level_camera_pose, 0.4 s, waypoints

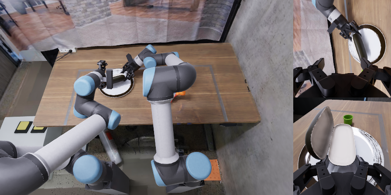R -195 990 780, -73 61 -29, -33 6 94, 60. L -246 752 623, 8 63 77, -7 78 -62, 85. Camera 1042, -2 86 52, 100 2 0
R451748445427561471467506594060 L438688406508563577493578438085

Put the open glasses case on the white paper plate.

R450752447428563472463500593020
